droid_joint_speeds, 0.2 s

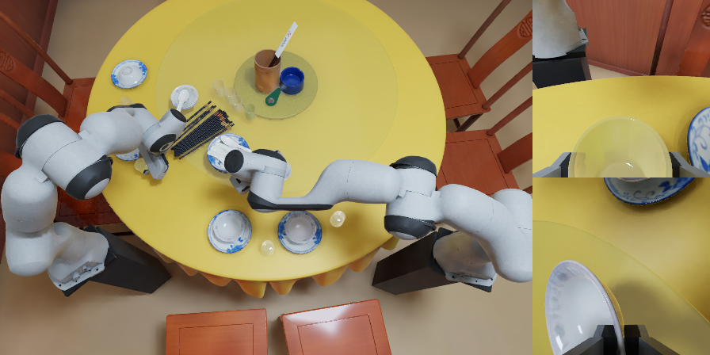R joints 10 59 -10 -58 -10 102 -94, 261 16 126, 24 -31 -92, -53 75 -39, 4. L joints -25 33 36 -131 -1 114 -110, 325 497 63, -38 62 -68, 85 52 0, 49. Camera -225 -5 1264, 39 2 -92, 1 -100 -1

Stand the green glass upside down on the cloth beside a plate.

[0.00, 0.01, 0.00, 0.02, 0.00, -0.01, 0.00, 1.00, 0.00, 0.00, 0.00, 0.00, 0.00, 0.00, 0.00, 0.50]
